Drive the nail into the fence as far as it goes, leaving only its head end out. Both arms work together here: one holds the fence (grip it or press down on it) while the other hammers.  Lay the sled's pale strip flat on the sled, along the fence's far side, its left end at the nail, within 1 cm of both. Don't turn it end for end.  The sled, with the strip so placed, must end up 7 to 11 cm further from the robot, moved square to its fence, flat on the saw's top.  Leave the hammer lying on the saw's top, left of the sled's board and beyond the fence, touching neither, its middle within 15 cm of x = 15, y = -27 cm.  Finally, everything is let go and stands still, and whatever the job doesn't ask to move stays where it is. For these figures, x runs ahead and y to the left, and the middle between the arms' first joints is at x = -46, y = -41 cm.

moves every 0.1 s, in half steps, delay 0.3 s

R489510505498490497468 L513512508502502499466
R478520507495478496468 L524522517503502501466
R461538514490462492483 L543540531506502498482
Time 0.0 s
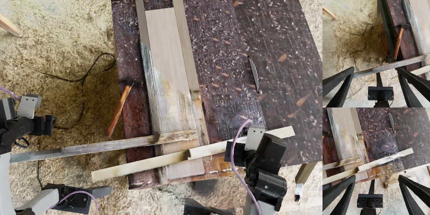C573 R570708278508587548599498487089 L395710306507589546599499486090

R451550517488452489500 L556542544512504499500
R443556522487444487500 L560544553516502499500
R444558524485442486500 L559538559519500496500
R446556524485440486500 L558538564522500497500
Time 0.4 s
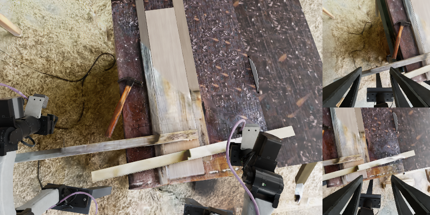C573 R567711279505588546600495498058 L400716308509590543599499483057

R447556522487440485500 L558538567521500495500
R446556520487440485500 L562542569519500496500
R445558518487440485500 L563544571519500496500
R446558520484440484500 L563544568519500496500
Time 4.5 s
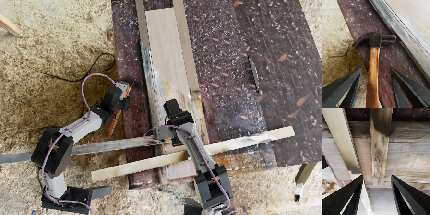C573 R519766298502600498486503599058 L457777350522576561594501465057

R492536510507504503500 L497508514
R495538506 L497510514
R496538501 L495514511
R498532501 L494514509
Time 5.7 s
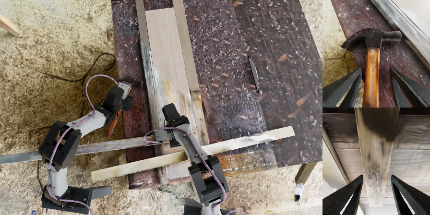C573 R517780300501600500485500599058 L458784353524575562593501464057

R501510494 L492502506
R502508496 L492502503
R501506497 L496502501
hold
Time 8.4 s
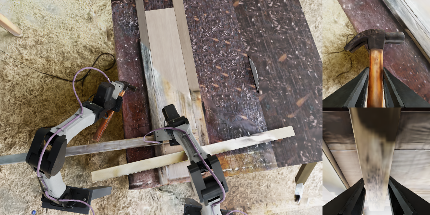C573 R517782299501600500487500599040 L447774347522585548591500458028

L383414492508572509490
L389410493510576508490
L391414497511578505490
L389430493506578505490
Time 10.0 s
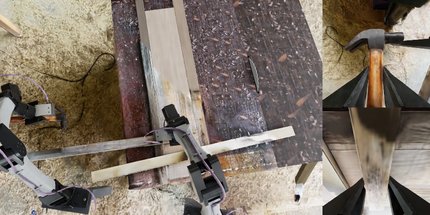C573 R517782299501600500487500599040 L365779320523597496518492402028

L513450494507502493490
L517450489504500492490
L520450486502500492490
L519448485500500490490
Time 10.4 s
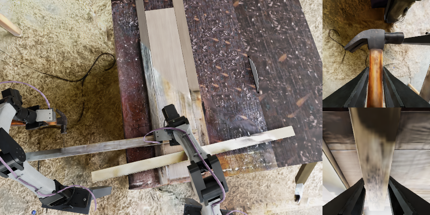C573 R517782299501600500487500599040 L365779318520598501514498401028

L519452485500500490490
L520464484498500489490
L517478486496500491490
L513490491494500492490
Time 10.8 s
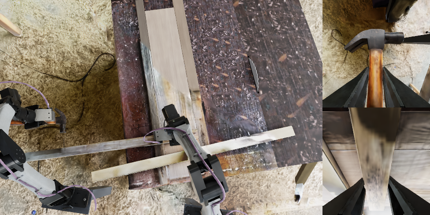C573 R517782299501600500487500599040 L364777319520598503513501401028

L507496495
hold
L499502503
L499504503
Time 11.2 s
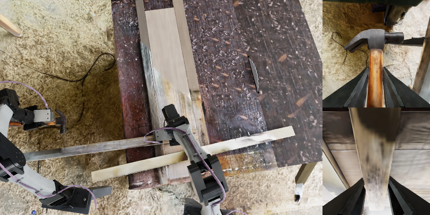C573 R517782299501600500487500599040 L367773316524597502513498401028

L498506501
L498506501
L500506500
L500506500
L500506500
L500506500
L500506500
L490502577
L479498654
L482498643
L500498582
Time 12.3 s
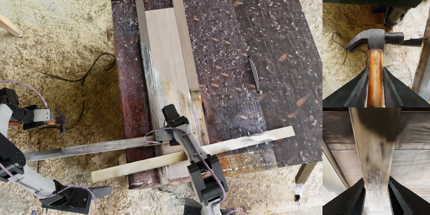C573 R517782299501600500487500599040 L366772317525597501513498401027

L538494368493496497490
L555494218487496495490
L544482252493498497490
L507462379506502505490
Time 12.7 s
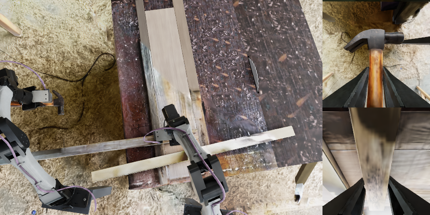C573 R517782299501600500487500599040 L362774338522597506512504401027

L469474604511508512490
L470504714499508506490
L474510699499506506490
L490508616505498507490
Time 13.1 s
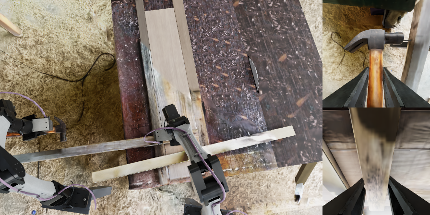C573 R517782299501600500487500599040 L368771307526596504517499401028

L528492367492494498490
L546488202483496497490
L537478238490498500490
L507464372505502507490
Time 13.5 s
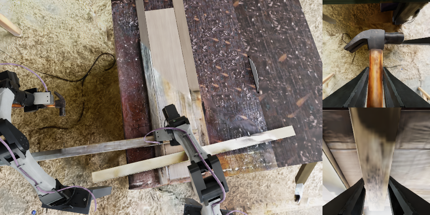C573 R517782299501600500487500599040 L364774336523597508512505401028

L472480608510508510490
L471508731495508503490
L472510715498506504490
L486506628507498507490
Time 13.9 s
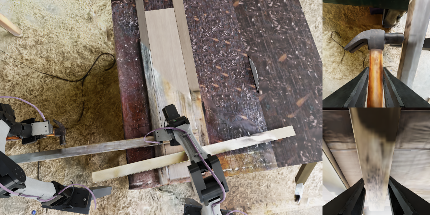C573 R517782299501600500487500599040 L368770303526597504517500401028

L526490368494494499490
L546486198483494497490
L537476235490496500490
L509464368502502506490
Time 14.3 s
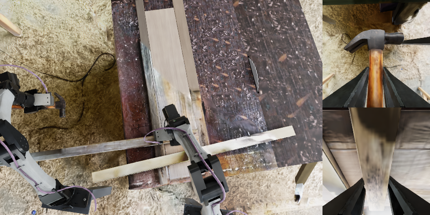C573 R517782299501600500487500599040 L364775335523597508511505401028

L484482533505510511490
L493512585494510502490
L492512581495506503490
L493504551
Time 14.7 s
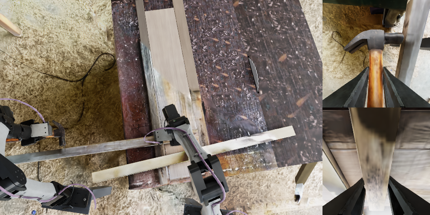C573 R518782299501600500487501599040 L368770301525597506517502402028

hold
L505500487493498500490
L504500488494498502490
L503500491
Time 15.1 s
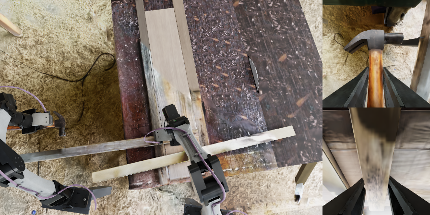C573 R518782299501600500487501599040 L367772313525597505513502401028

L502500492
L502500492
L503500493
L504500495
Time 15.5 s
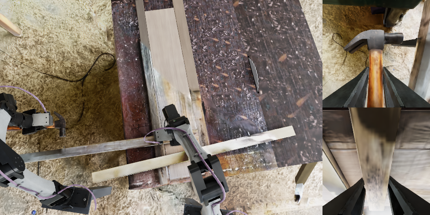C573 R518782299501600500487501599040 L367771312525597504514500401028

L502498496
L502498496
L501498497
hold
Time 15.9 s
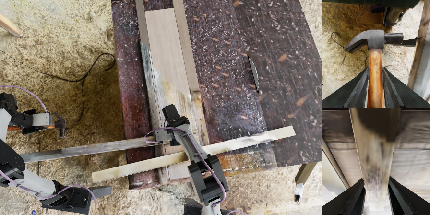C573 R518782299501600500487501599040 L367772312524597503514499401028

hold
hold
hold
L492496571
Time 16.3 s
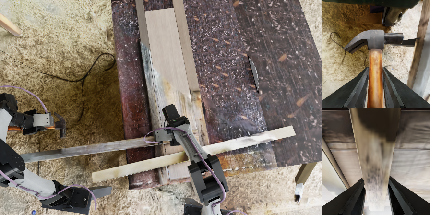C573 R518782299501600500487501599040 L367772311524597502514498401028

L485494641
L484498637
L490512592
L518516388497496495490
L538516239490496492490
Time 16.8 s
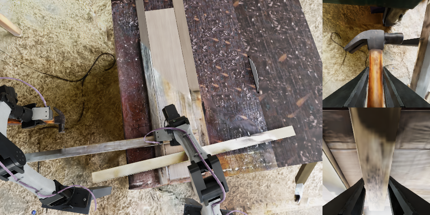C573 R518782299501600500487500599040 L366769322523597502512499401028

L530504267494498495490
L504482388
R498500504 L485494532501510502490
R498500504 L491522586491508494490
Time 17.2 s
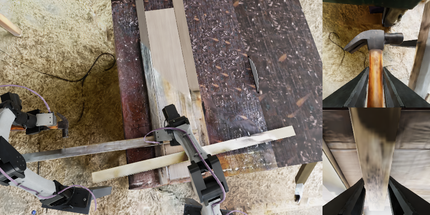C573 R518782299501600499487501599040 L370772306525597502516498401028

R498500504 L488518588495506496490
R499498506 L486510568
R501498504 L491504526
R501498504 L497508507
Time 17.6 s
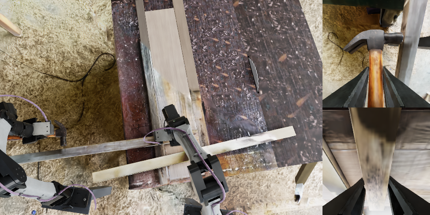C573 R517782299502600499487501599040 L369770304524597501514498401028

R501498504 L496508508
R501498504 L496508508
R499498503 L496508508
R499498503 L496506508
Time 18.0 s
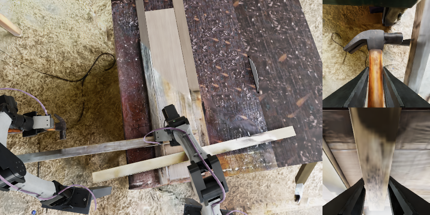C573 R517782299502600499487501599040 L368770309523597503513500401028

R499498503 L497504507
L499500506
R499498503 L501498504
R499498503
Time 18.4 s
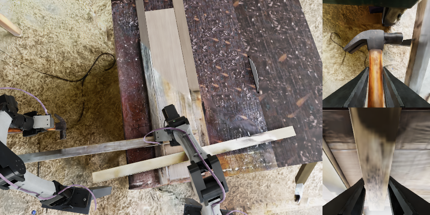C573 R517782299502600499487501599040 L368771309524597502513499401028

hold
R499498503
hold
R499500503501502502528
R499498503501502502528
R499500503501502502525
R505500504502506499500
R509500503502508499500
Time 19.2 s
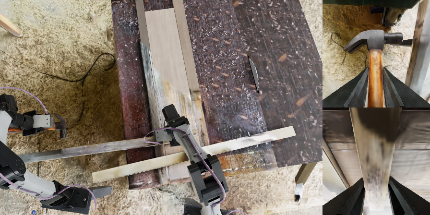C573 R517782299501600499485501599054 L368771310524597503513499401028

R508500502502508499500
R508492502502508499500 L497478521
R506484498499506498500 L494456545
R506472498 L504428580502492499490
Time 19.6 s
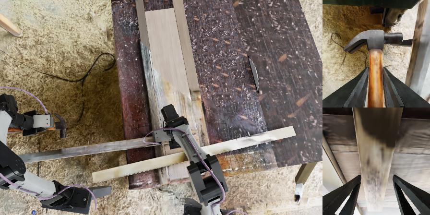C573 R516782299500600500483500599066 L368771310524597503513499401028

R507462495 L523412601503484498490
R507456493 L566430590505470489490
R509454489 L600454575505456482490
R511456488495502496500 L619482554504444478490
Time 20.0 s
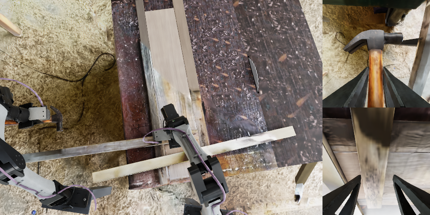C573 R516779300500600501485499599066 L366763320522597506515503401028

R513458484495502496500 L617488558511436480490
R519460478493502497500 L609486568520432484490
R524462474493502497500 L602470583528430488490
R531466471495500496500 L600456597537428490490
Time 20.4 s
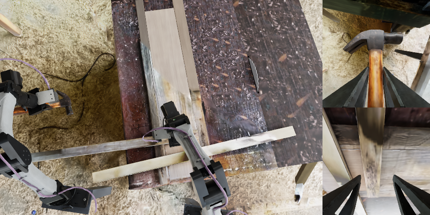C573 R515772301499600503485497599066 L380758332527596511532502405028

R535472469495498496500 L598452608544428490490
R538482464493496497500 L594452610545426491490
R543494456491496494500 L589452613546426493490
R545504452489496495500 L584446619549424493490
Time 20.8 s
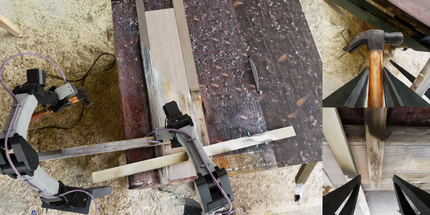C573 R517765299499600504486496599066 L399761338528594518559498419028

R542506452489494495500 L582442628552422494490
R542506455492494496500 L582444631553422493490
R541504457492494496500 L584448637553420493490
R541506457492494496500 L584444644555420492490
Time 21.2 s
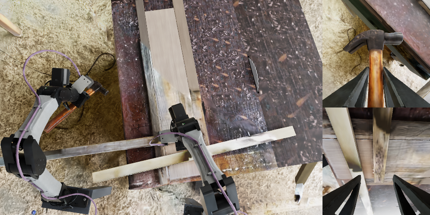C573 R522762295499600504485496599066 L417761345522593530580500440028

R542506459493494497500 L584430651562418492490
R541506457493492497500 L585422657566418491490
R541506457493492497500 L588420661568416490490
R538506460493492497500 L578446672564424490490
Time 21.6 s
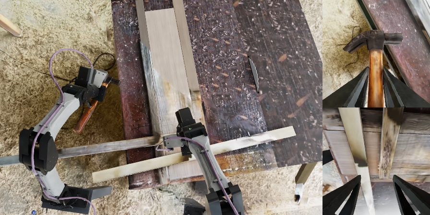C573 R528761290499600503483497598066 L434765353512592538594502466028

R538506460493492497500 L563474670559432494490
R535508462493494497500 L531498656549448498490
R533508463493494497500 L506510636543460502490
R526510468493494497500 L488492610539470507490
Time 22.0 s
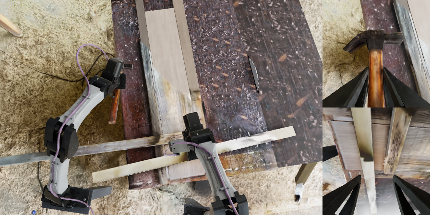C573 R533760285499600503481496598066 L453767370502586551600501493028

R520510472491494497500 L483466599540474509490
R513512477491496497500 L477432583542478508490
R510512479491498497500 L472432565537480508490
R510512479491498497500 L466430553534480511490
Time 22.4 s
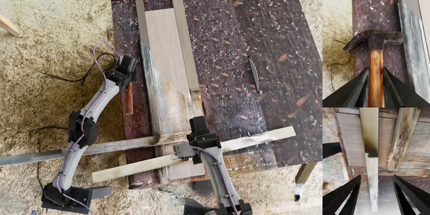C573 R537759282499600504479496598066 L460781383498585553600500504028

R510512479491500497500 L467428554536480510490
R510512479491500497500 L470430559539480507490
R510512479491500497500 L471430561539480507490
R508510483492500498500 L474432561539482507490
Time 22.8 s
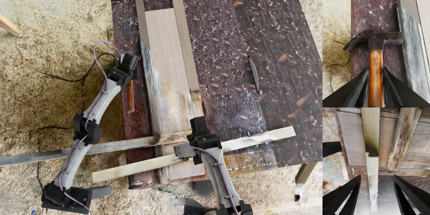C573 R538759282499600504478496597066 L461781385497584553600500505028

R507506488 L477432559538484506490
R504504495 L484440555537486504490
R503502498 L491450547531488503490
R500502500 L498460536526492502490
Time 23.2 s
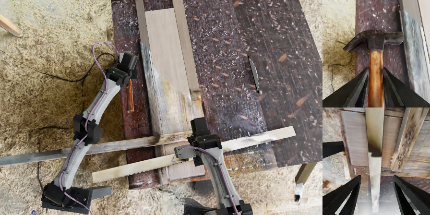C573 R538760280500600501478499597066 L459780386494583555600502508028

L502468528519494499490
L504474519516496499490
L505480514511498498490
L506486508506500498490
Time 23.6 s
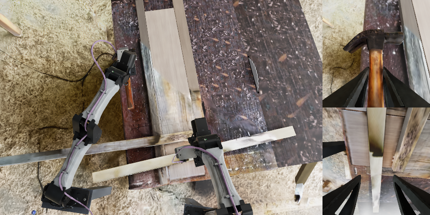C573 R539761280500600500478500597066 L457776390490578562599503512028

L504492502
L504496499
L503496498
hold
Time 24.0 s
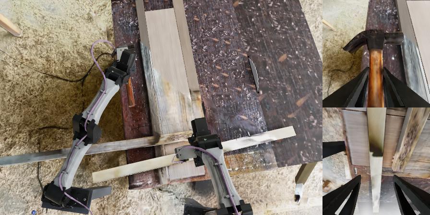C573 R539761280500600500478500597066 L457774393489574566599502514028

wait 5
R503532501 L501520502
R503558501 L499540506
R504576502 L498556508497502499490
R502558511504502499500 L500558507
R502544521509502499500 L501566504
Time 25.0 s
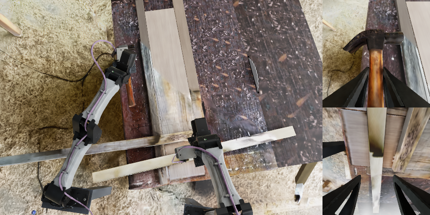C573 R539763279500600499478501597066 L457773393489574567599502514028

R501536523512502499500 L498572501493502500490
R502538518509502499500 L498578497491502501490
R502536513507502500500 L497576495491502501490
R502528513506502501500 L497566495493502500490
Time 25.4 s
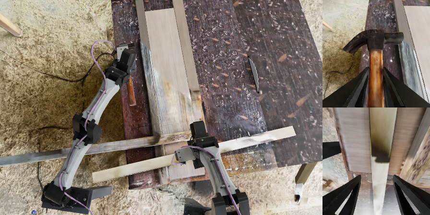C573 R539773278501600498478503597066 L457774394490572569599500514028

R502524513506502501500 L497542499
R502520513 L502508506
R501520509 L501506504
R503520508 L499510503
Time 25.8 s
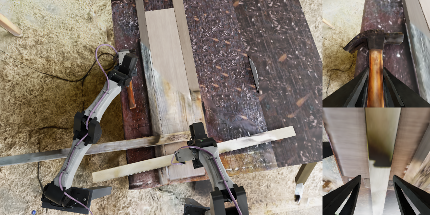C573 R540778278501600498478502598066 L457784393489575565599503514028

R502518506 L499510503
R502514506 L498512501
R500508507 L498510501
R500504507 L498510501
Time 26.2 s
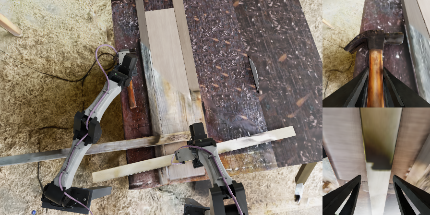C573 R540781279501600498478502598066 L457784393489574566599502514028

R502502506 L496510498
R501502504 L496510498
R501502504 L496510498
L496510498
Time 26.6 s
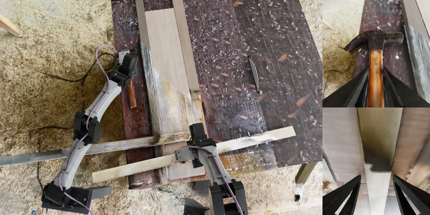C573 R540782279501600499478501598066 L457784394490574567599501514028

L496510498
L498508497
L498508497
L499508496
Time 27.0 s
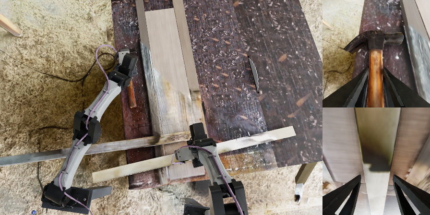C573 R540782279501600500479500598066 L457784394490573567599501514028

L499508496
L499508496
R501500497500500500460 L499508496496500501540
R499500498500500500460 L499508496496502501540
R500500500500500500460 L498510494496502501540
R501500497500500500460 L495544479487502506517
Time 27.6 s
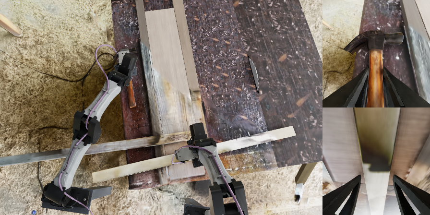C573 R540782279501600500479500598057 L457784394490573567599501513031

R499500498500500500460 L496556473483502507511
R501500497500500500460 L499546477486502507500
L502534482489502505500
L500530486491502504500
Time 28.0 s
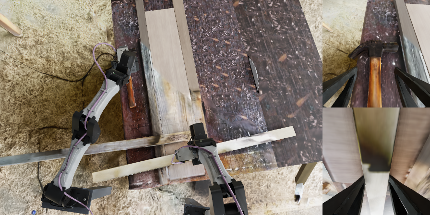C573 R540782280501600500479500598046 L457779397492571570599498514078

L500526490493500505500
L498524494
L499520496
L499518496
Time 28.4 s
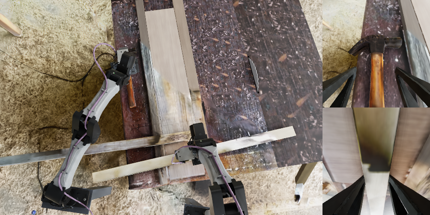C573 R540782280501600500479500598046 L456781395491573567599500514080

L501510497
R518496502 L502480489
R538492506 L503448479
R563478510 L502398460
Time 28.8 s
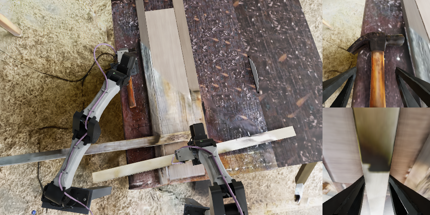C573 R540782280501600501479500598046 L456783395490574566599501513080

R576462516 L502336450
R558432518 L478322425507500495500
R539404525503492498490 L455326409509498492500
R508386533506490498490 L427368390506498491500
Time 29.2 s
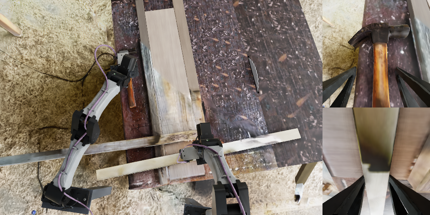C573 R547782279500600499482501598046 L455783389488578562599505513080

R488382532506492498490 L420402397508498487500
R459412535 L416432395505498487500
R435444540502498499490 L410446397504498488500
R417468545 L410442397504498488500
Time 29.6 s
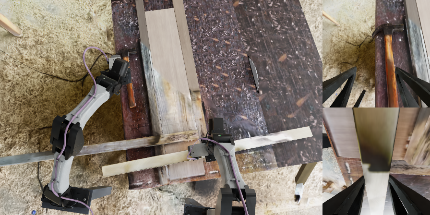C573 R553772282501600499482501598046 L448765371487580558599507512080

R414484551498506501490 L412438396504500488500
R416488557500510500490 L415438393504502488500
R415484563503512501490 L413446390502502489500
R413480564506512501490 L411456384500502490500
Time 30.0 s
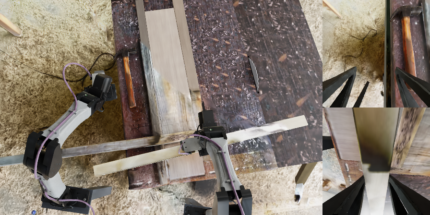C573 R543765288502600499478501598046 L432762350487584553599506514080

R412480562506512501490 L412464378497504492500
R412484560504512502490 L410470372494504495500
R412486560503510501490 L410474368489506495500
R414496559503510501490 L410480365488506496500
